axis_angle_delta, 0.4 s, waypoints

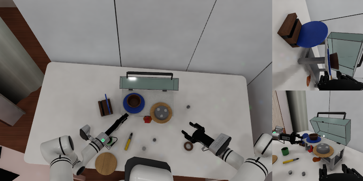R 320 -226 151, 64 64 -43, 71 -71 0, 50. L 385 79 118, 73 -64 -23, 12 -21 97, 30. Camera 35 32 1284, 39 -1 -92, 0 -100 1

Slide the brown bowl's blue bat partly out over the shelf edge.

right position: 0.0 0.0 0.0; rotation: 0.07 -0.96 -0.29 0.1; gripper: 5.1
left position: 0.1 -1.7 -1.1; rotation: -0.92 -0.09 -0.38 7.6; gripper: 3.1
